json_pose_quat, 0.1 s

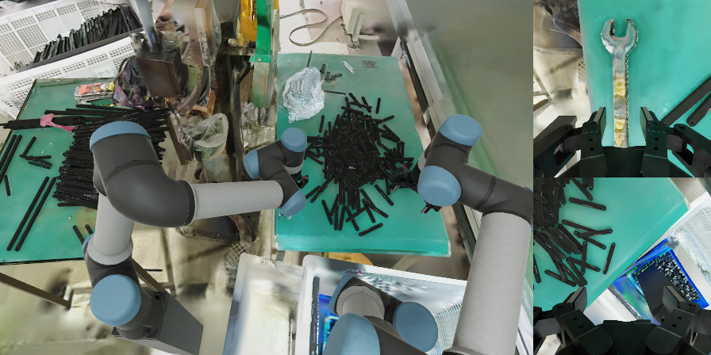R 318 -386 313, -3 -1 -100, -66 -75 2, 85. L 453 -50 93, 0 1 -100, 0 -100 -1, 39. Camera -148 -15 1101, 54 4 -84, 9 -100 1
{"right": {"position": [0.318, -0.386, 0.313], "rotation": [0.008, 0.935, -0.355, -0.012], "gripper": 0.085}, "left": {"position": [0.453, -0.050, 0.093], "rotation": [0.003, -1.000, -0.001, 0.000], "gripper": 0.039}}

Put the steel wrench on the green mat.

{"left": {"position": [0.455, -0.047, 0.072], "rotation": [0.003, -1.000, -0.002, 0.000]}}
